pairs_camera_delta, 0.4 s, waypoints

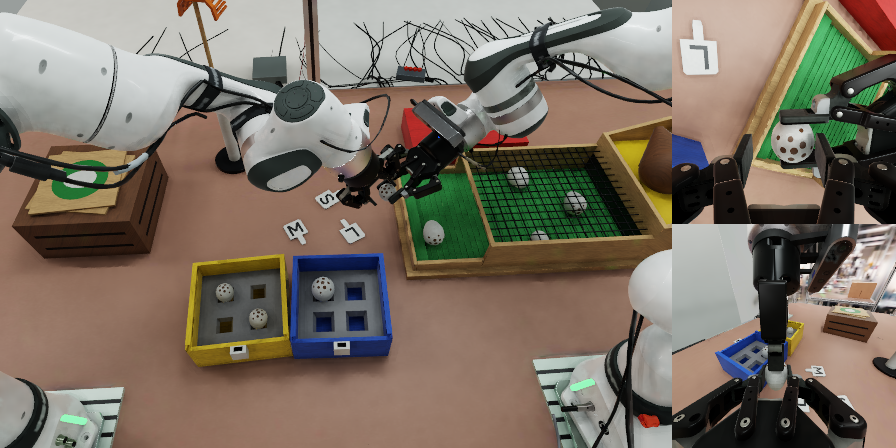R 109 -66 897, -76 65 3, -55 -67 50, 37. L 94 -67 879, 42 29 86, 72 -68 -12, 52. Camera 869, 0 -60 -80

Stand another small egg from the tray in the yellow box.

R: position x=+0 y=-1 z=+0 rotation rx=+0.2 ry=-0.3 rz=+0.1 grip=-1 | L: position x=+14 y=+2 z=+15 rotation rx=-0.2 ry=+0.7 rz=-0.3 grip=-1
